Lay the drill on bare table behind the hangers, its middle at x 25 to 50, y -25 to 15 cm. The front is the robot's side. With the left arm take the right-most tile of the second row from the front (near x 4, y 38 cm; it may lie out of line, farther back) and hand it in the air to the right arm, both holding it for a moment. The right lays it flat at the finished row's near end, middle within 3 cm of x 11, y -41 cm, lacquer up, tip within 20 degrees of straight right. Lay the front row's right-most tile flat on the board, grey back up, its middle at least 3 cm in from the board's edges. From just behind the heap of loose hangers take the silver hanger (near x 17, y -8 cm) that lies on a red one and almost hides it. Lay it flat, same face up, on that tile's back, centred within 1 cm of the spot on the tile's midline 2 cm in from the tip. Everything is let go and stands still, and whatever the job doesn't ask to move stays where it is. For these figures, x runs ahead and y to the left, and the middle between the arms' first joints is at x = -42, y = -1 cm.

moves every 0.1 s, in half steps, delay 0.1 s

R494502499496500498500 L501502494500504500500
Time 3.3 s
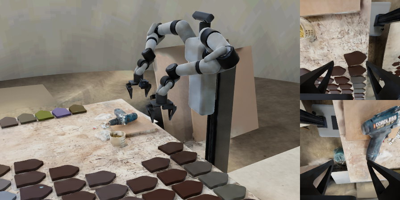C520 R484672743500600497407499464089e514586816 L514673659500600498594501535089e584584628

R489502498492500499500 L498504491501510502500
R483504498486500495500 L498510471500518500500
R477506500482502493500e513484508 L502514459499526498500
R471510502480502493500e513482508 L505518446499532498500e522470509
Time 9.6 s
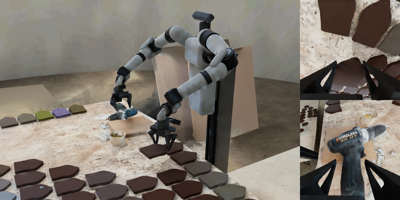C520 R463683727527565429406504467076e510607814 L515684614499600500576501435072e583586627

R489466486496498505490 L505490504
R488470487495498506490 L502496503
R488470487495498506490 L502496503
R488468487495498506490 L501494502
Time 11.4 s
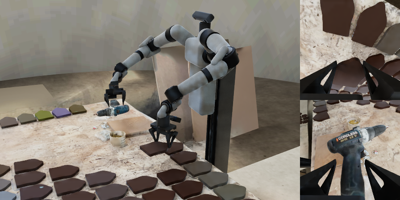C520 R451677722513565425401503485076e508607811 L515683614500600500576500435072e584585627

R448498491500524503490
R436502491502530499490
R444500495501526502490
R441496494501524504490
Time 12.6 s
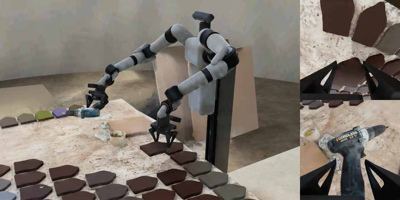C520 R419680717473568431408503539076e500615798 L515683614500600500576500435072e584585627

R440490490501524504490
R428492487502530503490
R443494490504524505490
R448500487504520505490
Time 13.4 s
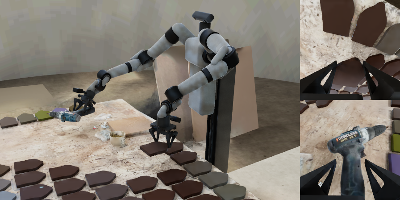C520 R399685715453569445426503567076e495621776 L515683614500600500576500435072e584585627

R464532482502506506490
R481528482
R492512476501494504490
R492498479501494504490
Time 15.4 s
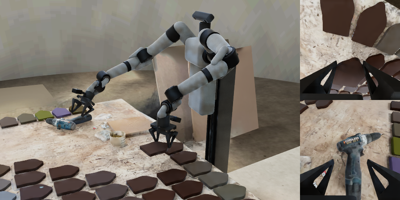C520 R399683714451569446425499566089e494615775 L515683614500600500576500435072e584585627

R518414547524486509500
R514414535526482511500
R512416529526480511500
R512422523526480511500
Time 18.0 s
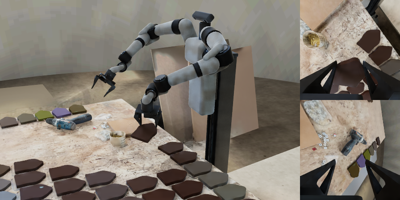C520 R428660731446573458420440500079e507586807 L498668637505597524597501477072e578583628

R537498512511478522500 L460480553514474495490
R532500509509482516500 L465484544510480497490
R533504510509484516494 L462486549510482497490
R537498510511480522494 L456490551514474495490
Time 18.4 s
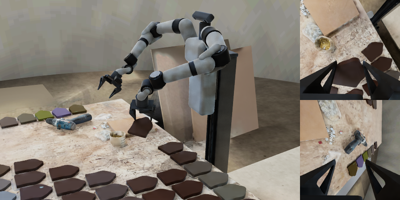C520 R434662734442569457429431484077e511583811 L492665646503594533600498494072e574584629

R536500508509482516500 L462490546512480496490
R532502506509484516500 L462490549510480497490
R532494499511482524500 L454488552512474496490
R530498497508486517500 L458488547512480499490
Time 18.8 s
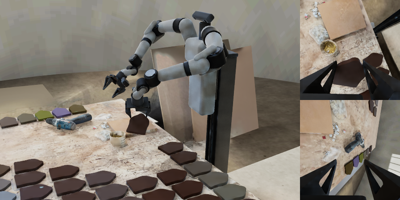C520 R441662735440566455440426471074e514582813 L486664654503592540599493509072e570585630

R527500492509488518494 L456488551513480500490
R522490483510486527494 L453492550513472498490
R526494481506488521500 L461492544510478497490
R525496476506488521500 L460494550510480497490
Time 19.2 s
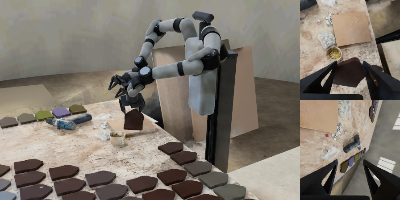C520 R448663735435561454454421460068e515581813 L477662665498588548596489524072e564588631

R524492469509486528500 L453494550512472496490
R527498470507486520500 L458494541512478499490
R526496468507486520494e494522499 L459496546512480499490
R523490470509486528494e492526499 L458500547512470493490
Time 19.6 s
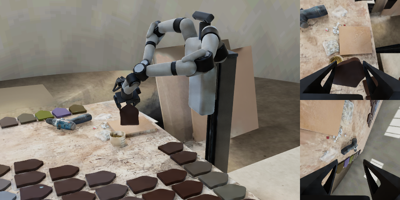C520 R451662731430553452470417452067e514583812 L470660673492584553592486536072e559590633

R526502475505490516500 L463498540511476494490
R530514480506490515500 L462496549512480496490
R528500471509486526500 L453498548512472496490
R528500471507488520500 L463500538510476497490
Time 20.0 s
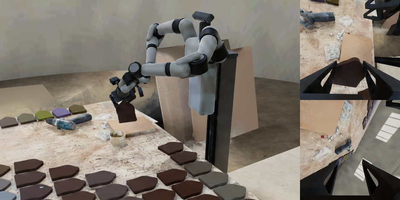C520 R456661726426544449487417446062e512586811 L463659681486581558584479550072e553594635

R524498472507488520493 L466498548512480496490
R523490470509486528493e488524487 L456498548512472493490
R522496473507488522500e492524493 L461498542512478496490
R526506478508490517500 L467498550512480496490
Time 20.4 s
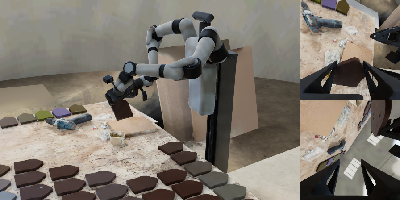C520 R460660721424534445507420441055e509589807 L455657690478576561574472561072e547600639

R529506478509488518500 L464500539511476494490
R526504475509488518500 L464500539511476494490
R507494482504494512500 L482502529508488497490
R508494484503494510495 L484504519505490496490
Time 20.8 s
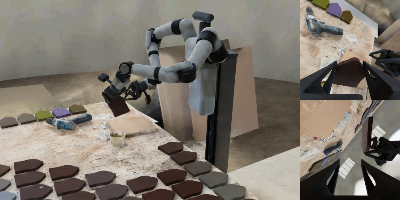C520 R465661718424529441520425437055e507592804 L449656699472572563565465568072e541605643

R510498487504494512495 L481504514505486496490
R512500486506494511500 L480502520505486496490
R509498486503494508500 L486502521505490496490
R506494488502496509500e499510498 L487502512505492496490
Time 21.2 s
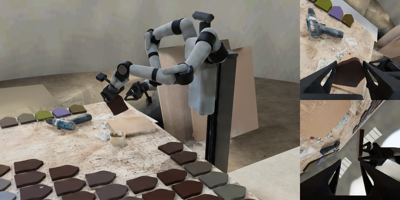C520 R467661716424525440527428436051e505593802 L446656702469571563559462572072e539608646

R505498494502496506500e500510500 L489502506503492498490
R508506497502498503500 L492504506503494498490
R505504496 L493504508503494498490
R506504495502498503500 L490504507503492498490
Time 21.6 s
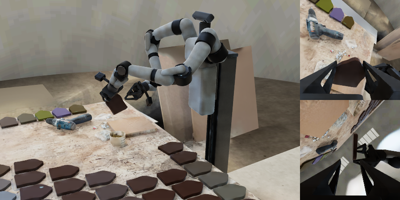C520 R468660715424523439531430436051e505594801 L444656704467570563556461573072e538610647

R507500490502496506500 L490504507503492498490
R505502494 L494504505
R502498496e502508506 L497506500
Re504506509 L498504497
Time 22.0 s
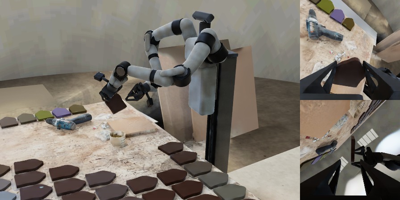C520 R469660713425521437534432436051e504595800 L443656706466569564554459573072e537611648

L498504494
R501508502 L498504494
R503506500 L498504497
R502504499 L499504498
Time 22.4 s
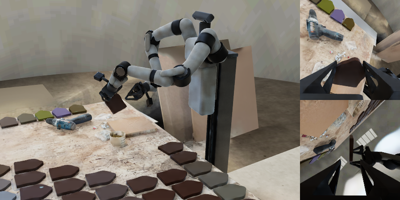C520 R469660713425521437535432436051e505595800 L443656705466569563554459574072e537611648

hold
hold
hold
hold
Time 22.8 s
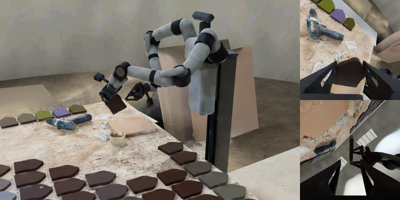C520 R469660713425521437534431436051e505595800 L443656705466569563553459574071e537611648

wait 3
R492500493
R483502488499498498500
R469504476
R464504472500496497500
R472504476
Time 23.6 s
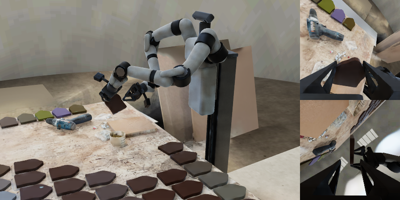C520 R463661711425523438533431435051e504596800 L443656705466569563553459574071e537611648

R481502474
R484506479
R487506480
R490504483
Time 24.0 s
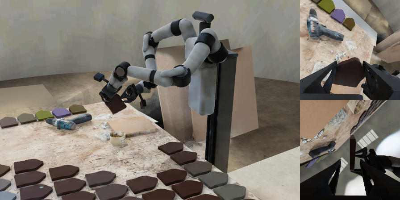C520 R460662707426523437533431435051e503597798 L443656705466569563553459574071e537611648

R489504486
R493502488
R496502488
R496504488
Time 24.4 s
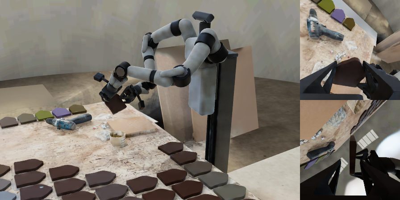C520 R457662705426524437533431436051e502598797 L443656705466569563553459574071e537611648

R493504488
R494504489
R498500491500498500460
R501500494500498500460
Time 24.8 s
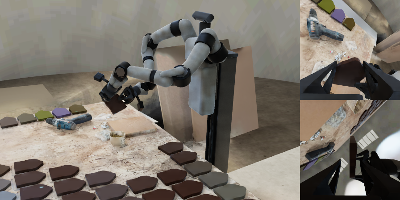C520 R456663704426524437533431435037e502599796 L443656705466569563553459574071e537611648

R500498497498498501463
R499498498498500501483
R499500498500500500489
R497500500500500500490
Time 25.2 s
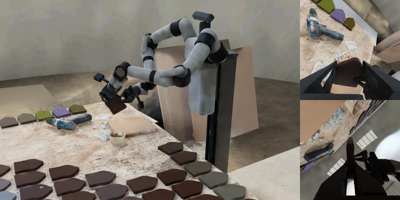C520 R457663703427523436534431437011e501599796 L443656705466569563553459574071e537611648

R497500502500500500490
hold
hold
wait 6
L500502500500500500521
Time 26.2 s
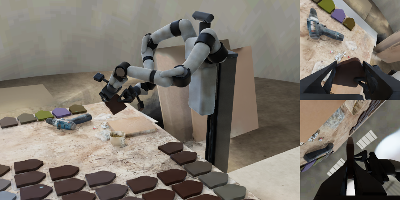C520 R457663703427523435534430437011e501599796 L443656705466569563553459574071e537611648

L500500500500500500521
L500500500500500500519
R504496495
R504496495
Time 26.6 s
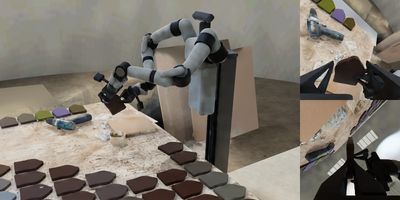C520 R456663704427524436533431436011e501599796 L443656705466569563553459574089e537611648

R503496498
R502498499
R503498498 L505494494498504501500
R503498498 L508488487494508502500
R499498508499502498490 L521478472490518503500
R494500519 L531468462485526506500
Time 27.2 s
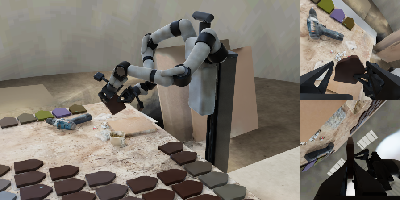C520 R456663703427523436534431436011e502599796 L444655704468570564556459572089e538609647

R482502546495506494490 L545476454482530509500
R472506569490510490490 L554490449480530507500
R479508556493510490490 L541500464486520505500
R481514554493510488490 L536504468488518504500
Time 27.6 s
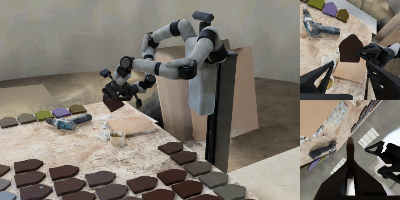C520 R453662711425523438528427438011e504598801 L453651696477575562570469564089e544600641

R476512558489512486490 L545508474488522504500
R469510568486514485490 L557510472486524505500
R470518573489514486490e528508544 L558512461485524506500
R474518562490512487490e527512540 L564514459482528506500
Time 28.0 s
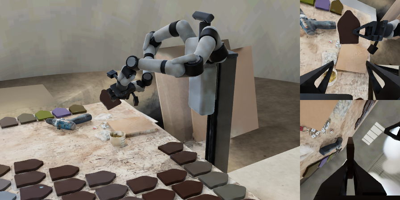C520 R446664723422526443515419443011e508598808 L464653690484580558581477553089e551594636

R485516546493508490490 L550512467486522505500
R486520545493508488490 L552508469486522505500
R480514547492510489490 L559512466485528506500
R478508544494508492490 L553512470487524502500
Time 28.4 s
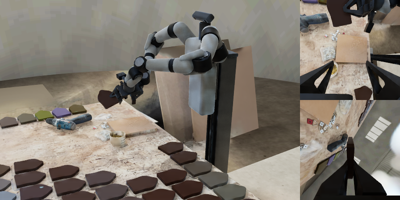C520 R443666730421528445507416447011e511599812 L473656685490584553589484542089e559590633

R479512546493508490490e519510526 L551510464485520504500
R476514551492510489490e520512527 L560512467485526506500
R484518549494510489490 L555510474488524504500
R492526549495510486490 L554512465487522502500
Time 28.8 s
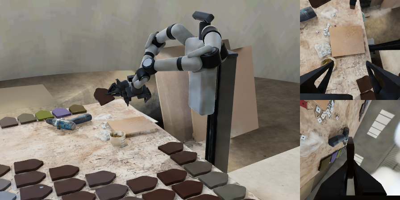C520 R437666739420529448500412452011e514600816 L484658680495588547596490528089e567585631

R483518548490510487490 L559512466485526506500
R476508545492508493490 L554512472486522505500
R476508548494510492490e513508518 L553516468485522504500
R479516548490510487490e514510519 L558520467484528505500
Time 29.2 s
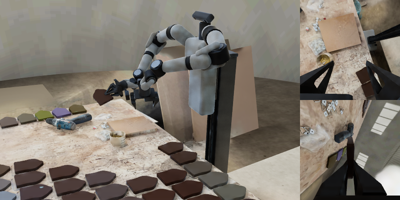C520 R434668746419531451491410457011e515599818 L494661674499592539599496513089e575581630

R486520545493508488490 L552520473488522501500
R489526548493508488490 L547524470487522502500
R480518550492510489490 L553532470485528506500
R475506544494510492490 L552532479490522503500
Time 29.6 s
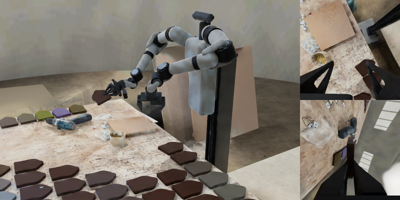C520 R430671754419536453481409463011e517601820 L504665668502595530600499496089e582578630

R480510543494510492490 L546530475488520504500
R479516546490510490490e508514511 L547536472485526506500
R481514544491508492490e510516513 L547534480488522504500
R488526544494508489490 L543534478488522504500
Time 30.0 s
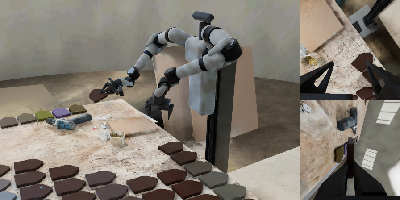C520 R424671762418536456476408470011e517601821 L514672663504598520598501479089e588577630

R493540538494508485490 L548536477488528507500
R486532538496508491490 L546534481491522504500
R483522530495508494490 L546534478488520504500
R486526525491506492490 L549536476486526505500
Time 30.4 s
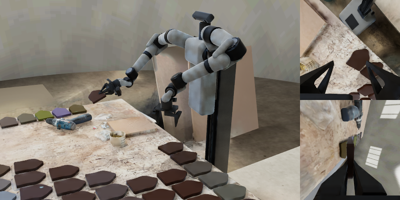C520 R422676770418540459469409474011e518603822 L522678658503599511593501464089e592576631

R488526521494506492490e505528504 L547534482490522503500
R490528523495506494490e506530505 L536534485492518503500
R498532517495504494490 L529536486494518505500
R500536520497504492490 L533538488494516502500
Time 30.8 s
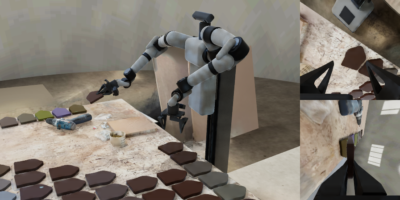C520 R419679774418541460465409479011e518607822 L530685654501600503587501450089e595576632

R498522511 L522526489496508501500
R496510505 L512522493
R495508506 L508524494498502501500
R496510508e509522506 L510528493497504500500
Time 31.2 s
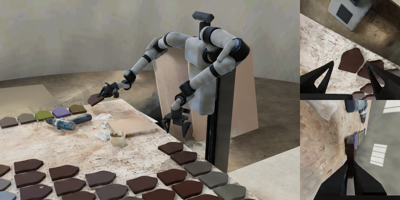C520 R419683776418543461462410480011e518610822 L533690653500600501584500446089e595577631

R496510505e510524507 L507522500
R507518502 L504518499
R510522503 L503516498
R504514505 L503516498
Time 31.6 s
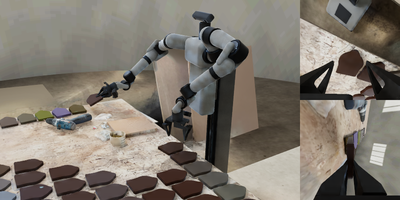C520 R417684777418542461463409481011e519613823 L534693652501600500583500444089e594579631

R500510507 L502514499
R498510507 L502514499
R495506504e510520503 L502514499
R500506503e511518504 L502510499
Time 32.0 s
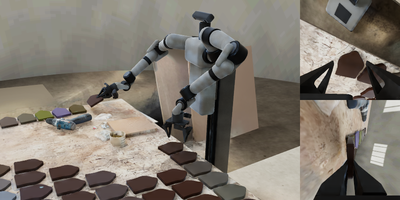C520 R417685779418542461462409481011e520614823 L534695652501600500583500444089e593580630

R509512498 L502506499
R512516499 L502504499
R506510501 L502504499
R503506500 L502504499
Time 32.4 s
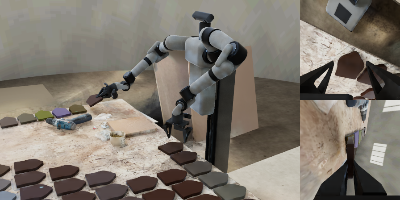C520 R417685778418542461463409481011e521616823 L534696652501600500583499444089e592581630

R503506500 L502504499
hold
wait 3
R500506500 L502508499498502501500
R497512500 L504516499
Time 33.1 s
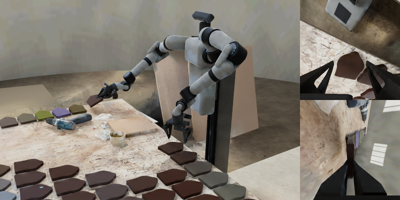C520 R417686778418542461462409481011e521616823 L535696652500600500583500444089e592581630

R496522498499502498490 L506524501
R495528494 L503528500
R495528494e510542493 L500524500
R495522496e512542493 L500518503
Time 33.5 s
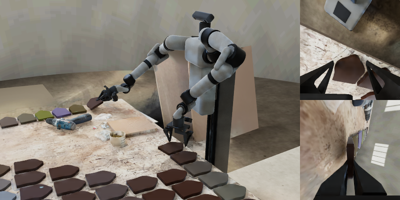C520 R417691778419544462461410481011e521620822 L535701652500600499583499443089e591583630

R499516498 L497508502
R503516498
R499504498497500500540 L497500500500502500460
R497500500497500500540 L497500500500502500460
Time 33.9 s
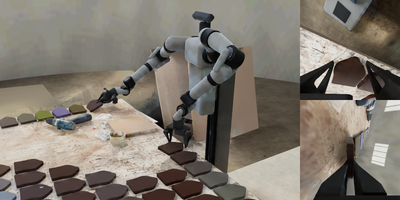C520 R417694778419543461461410481014e522625821 L535702652500600499582500443083e590585629

R497498500500500500540 L502500499500500500460
R497496500500500500522 L502500496499500498460
R497496500498500501508 L502500499500500500460
R497496500 L502500499500500500460
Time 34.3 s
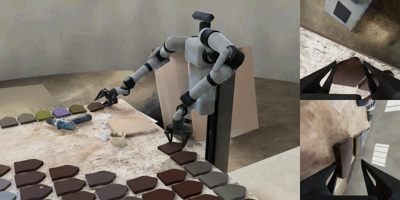C520 R417694778419544461461410481057e522625821 L535702652500600499582500443074e590585629

R496496501
hold
hold
R501500502504500489500 L500494500
